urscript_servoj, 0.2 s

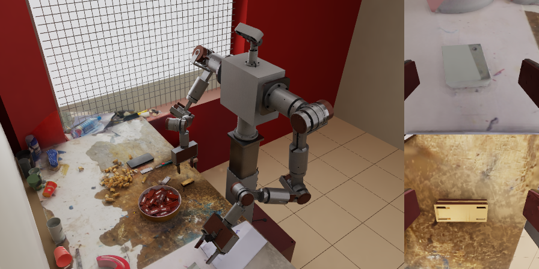R joints 123 -85 -130 -95 27 116 131, 308 -152 84, 1 0 -100, -100 -9 -1, 84. L joints -83 -87 107 -116 14 64 -18, 544 417 130, 72 1 -69, 0 -100 -2, 84. Torso joints 224. Base. Camera 998 1126 1316, -44 -70 -56, -85 53 0
servoj([2.1518, -1.4767, -2.2634, -1.6570, 0.4744, 2.0228, 2.2818]) # right
rq_move(1) # right
servoj([-1.4446, -1.5231, 1.8631, -2.0188, 0.2418, 1.1130, -0.3082]) # left
rq_move(0) # left
set_torso([0.224])
set_base([0.000, 0.000, 0.0000])

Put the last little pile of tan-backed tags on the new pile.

servoj([2.1545, -1.4280, -2.2033, -1.7789, 0.5248, 2.1338, 2.2818]) # right
rq_move(0) # right
set_base([0.000, 0.000, -0.0002])
